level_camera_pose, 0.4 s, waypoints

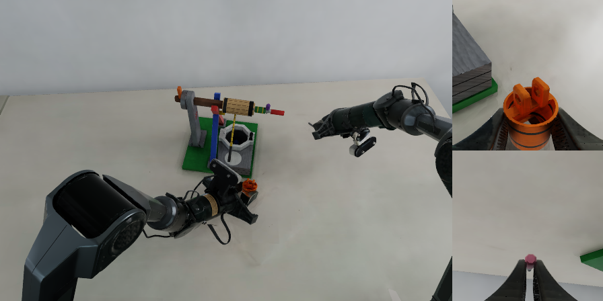R 256 643 518, -40 80 45, -80 -7 -59, 8. L 53 680 340, 67 52 53, 68 -16 -71, 36. Camera 714, 0 83 56, 100 0 0
R564661380460580545420493441008 L513670335567552553568484429036

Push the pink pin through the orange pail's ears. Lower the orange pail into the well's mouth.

R551660370447579530438487423000 L502669340558562554577480440024
